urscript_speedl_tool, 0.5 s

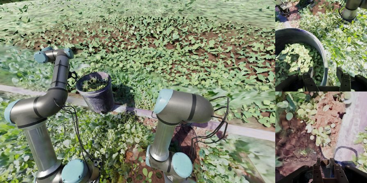R 230 996 531, 4 100 0, 0 0 100, 27. L -588 627 699, 34 90 -27, -73 7 -68, 61. Camera 1054, -2 73 69, 100 3 0

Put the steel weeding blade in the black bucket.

speedl(in_tool([0.044, 0.016, -0.147, -0.02, -0.03, -0.34]), a=5) # right
rq_move(254) # right
speedl(in_tool([0.000, 0.000, 0.000, 0.00, 0.00, 0.00]), a=5) # left
rq_move(76) # left
